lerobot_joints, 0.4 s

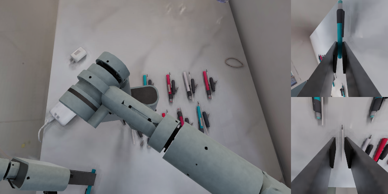R joints 1 108 -149 46 30 -87 -135, 572 -31 34, -1 0 -100, 15 -99 0, 18. L joints -147 -85 125 -98 -50 83 152, 410 70 40, -13 -69 -71, 13 70 -70, 9. Camera 439 -73 580, 35 -2 -94, -2 -100 2
{"right_j1.pos": 1.3, "right_j2.pos": 108.4, "right_j3.pos": -149.2, "right_j4.pos": 45.7, "right_j5.pos": 30.3, "right_j6.pos": -86.5, "right_j7.pos": -134.9, "right_grip.pos": 21, "left_j1.pos": -146.8, "left_j2.pos": -85.2, "left_j3.pos": 125.1, "left_j4.pos": -98.0, "left_j5.pos": -50.5, "left_j6.pos": 83.1, "left_j7.pos": 151.7, "left_grip.pos": 10}

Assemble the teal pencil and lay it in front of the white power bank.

{"right_j1.pos": 1.6, "right_j2.pos": 108.6, "right_j3.pos": -149.1, "right_j4.pos": 43.9, "right_j5.pos": 30.5, "right_j6.pos": -85.3, "right_j7.pos": -136.7, "right_grip.pos": 20, "left_j1.pos": -147.0, "left_j2.pos": -85.4, "left_j3.pos": 125.2, "left_j4.pos": -98.3, "left_j5.pos": -50.2, "left_j6.pos": 83.0, "left_j7.pos": 151.6, "left_grip.pos": 0}
